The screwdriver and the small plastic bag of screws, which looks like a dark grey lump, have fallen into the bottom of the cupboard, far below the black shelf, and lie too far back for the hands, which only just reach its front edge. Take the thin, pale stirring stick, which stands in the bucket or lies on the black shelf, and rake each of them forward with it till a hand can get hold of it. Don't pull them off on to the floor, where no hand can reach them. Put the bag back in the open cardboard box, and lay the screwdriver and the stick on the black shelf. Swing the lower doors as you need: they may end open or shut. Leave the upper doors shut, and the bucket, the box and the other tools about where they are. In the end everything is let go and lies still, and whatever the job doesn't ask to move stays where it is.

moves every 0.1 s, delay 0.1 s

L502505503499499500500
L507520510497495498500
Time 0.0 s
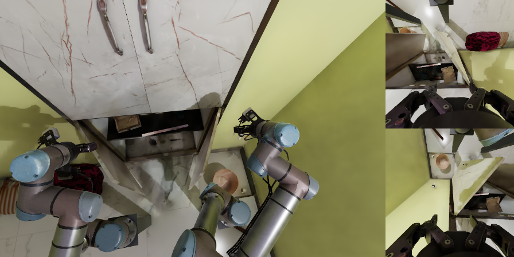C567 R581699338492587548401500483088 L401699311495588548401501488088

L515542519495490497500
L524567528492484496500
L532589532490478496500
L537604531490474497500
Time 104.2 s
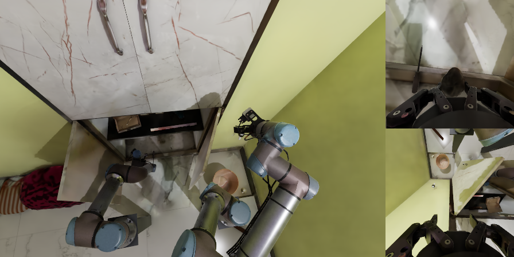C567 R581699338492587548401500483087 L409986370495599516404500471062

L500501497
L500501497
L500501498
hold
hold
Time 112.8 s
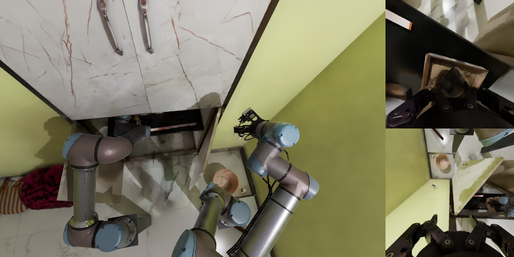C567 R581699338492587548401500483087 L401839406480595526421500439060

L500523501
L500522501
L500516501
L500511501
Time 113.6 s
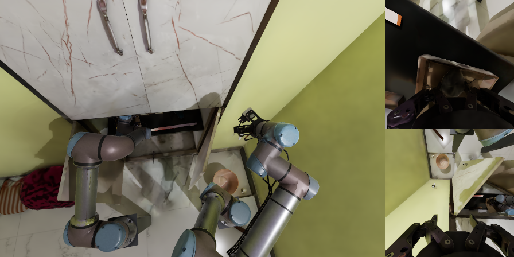C567 R581699338492587548401500483087 L401847406480595526421500439060

L500499500500500500516
L500499499500500500514
hold
hold
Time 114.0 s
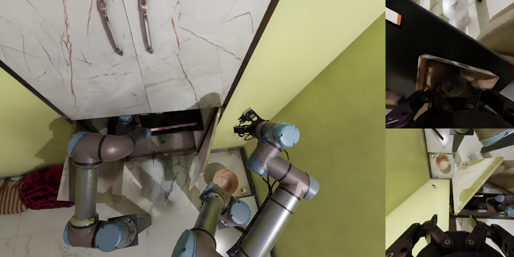C567 R581699338492587548401500483087 L401847407480595526421500439076

hold
hold
L500498501
hold
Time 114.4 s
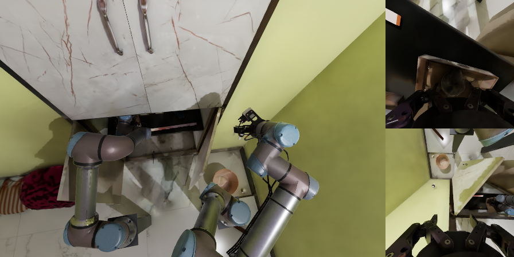C567 R581699338492587548401500483087 L401847406480595526421500439076

hold
L500494501
L500489500
L500484500500500500509
L500480499500500500509
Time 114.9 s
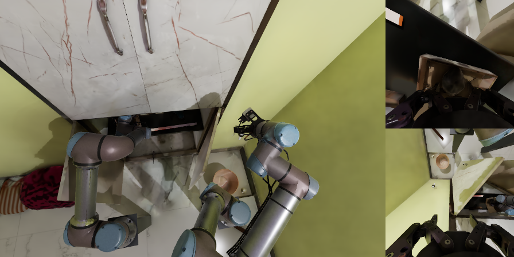C567 R581699338492587548401500483087 L401845407480594526421500439076

L500479499500500500512
L500478499500500500512
L500478499500500500508
L500478499
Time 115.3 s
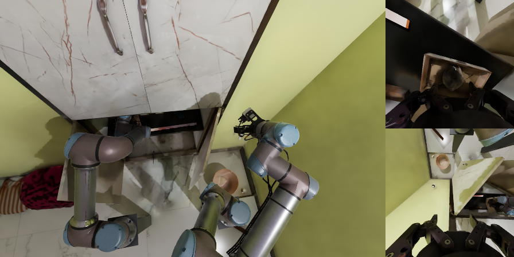C567 R581699338492587548401500483087 L401840407480594526421500439086

L500484500
L500489500
L500494500
L500498499
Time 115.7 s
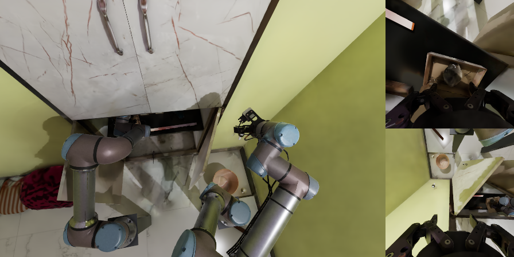C567 R581699338492587548401500483087 L401835407480594526421500439088

hold
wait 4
L510500499500502501500
L538500493500507504500
L575498484501515508500
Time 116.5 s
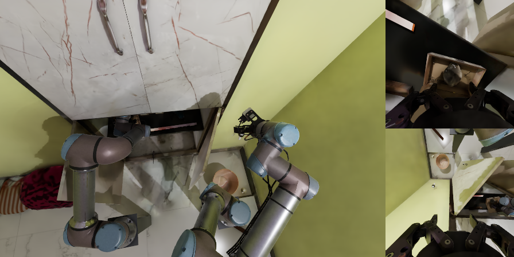C567 R581699338492587548401500483087 L402835406480594526420500440088

L614495471502523512500
L599495473502520510500
L617492460504525512500
L624490449505528513500
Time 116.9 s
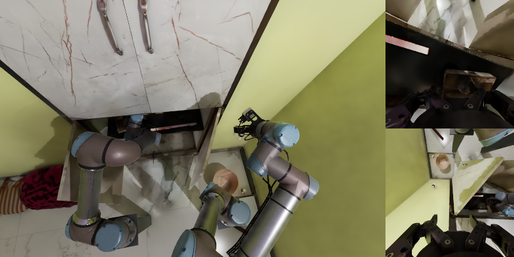C567 R581699338492587548401500483087 L426835400477592531412493454088

L599491457504523510500
L601489449505524511500
L589488449505523510500
L574489455505519508500
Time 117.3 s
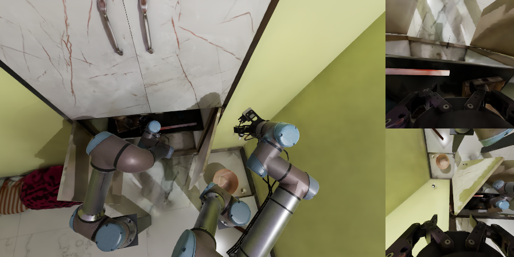C567 R581699338492587548401500483087 L452832388475589539405486473088

L552491467504514506500
L531494479502509503500
L516497489501505502500
L508498495
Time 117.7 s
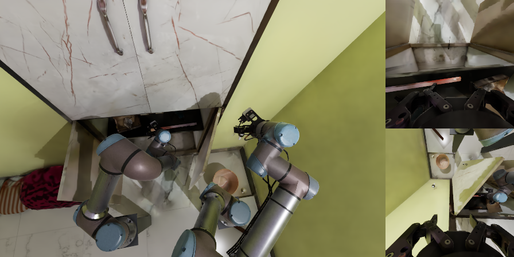C567 R581699338492587548401500483087 L463831380476586544403482483088

L504499498
L502499500
hold
hold
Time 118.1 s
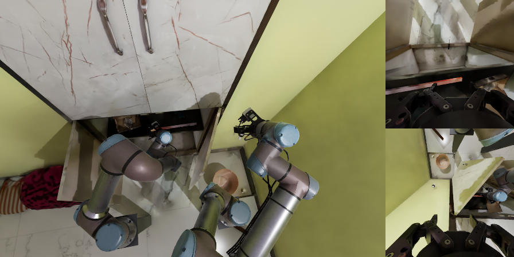C567 R581699338492587548401500483087 L465830379476586545403481484088

hold
L502515496498500500500
L508552483490502500500
L513603462480504501500
L512597463481504501500
L511632442474505501500
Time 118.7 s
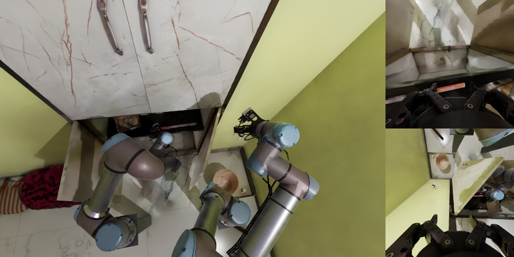C567 R581699338492587548401500483087 L466840376477589540403480487088

L507602453480504501500
L504624434475504501500
L501594448480503501500
L498603437478503501500
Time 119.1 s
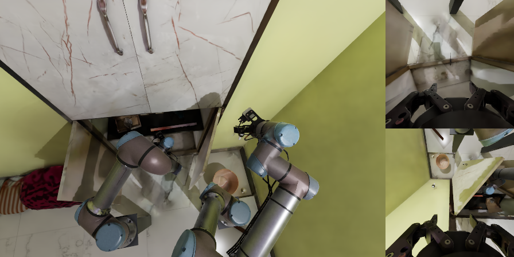C567 R581699338492587548401500483087 L469868364477594523403477495088

L496588442481502501500
L496566455485501501500
L496543469490501501500
L497524482494500501500
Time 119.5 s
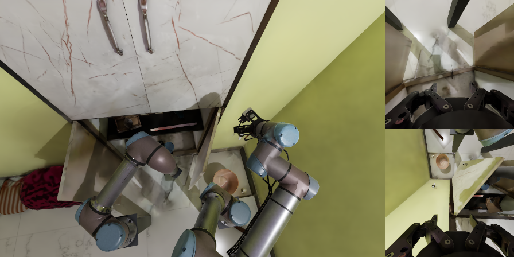C567 R581699338492587548401500483087 L468890350476597508403476501088

L498513490
L499507495
L499504497
L500503498
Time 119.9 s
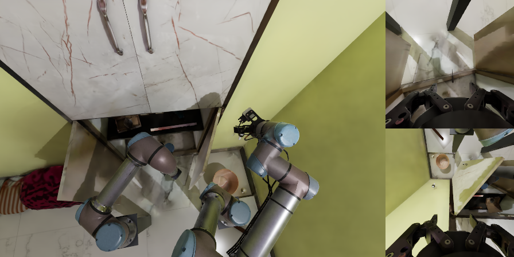C567 R581699338492587548401500483087 L468893348476597505403476501088

hold
hold
hold
hold
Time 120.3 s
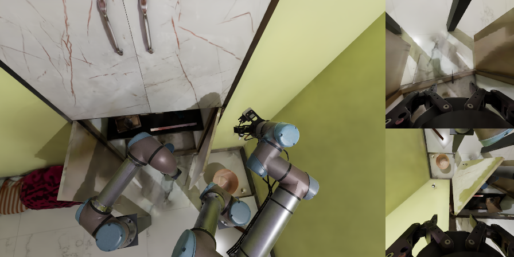C567 R581699338492587548401500483087 L468893348475597505403475501088

L500502503
L501511509501500499500
L501524517501500497500
L500541528501500496500
L499559537501499495500
L496576545502499494500
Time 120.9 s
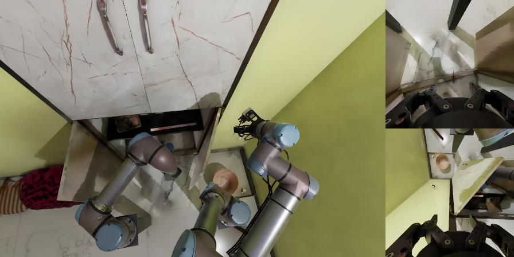C567 R581699338492587548401500483087 L468900352478597505403478501088

L490591550502499493500
L484603551503499492500
L476611549503499491500
L468617544504499491500
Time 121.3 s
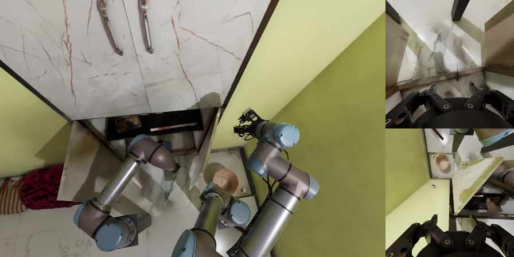C567 R581699338492587548401500483087 L466923364483598507401483500088

L461618537505499491500
L455617528505499491500
L451612519506499491500
L449604510506499492500
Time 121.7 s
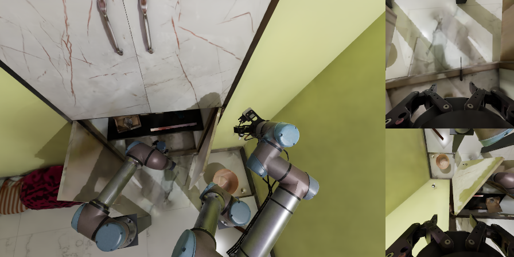C567 R581699338492587548401500483087 L457951373491599510400491498088

L449594501506500493500
L452581495505500494500
L457567491505500495500
L464553490504500496500
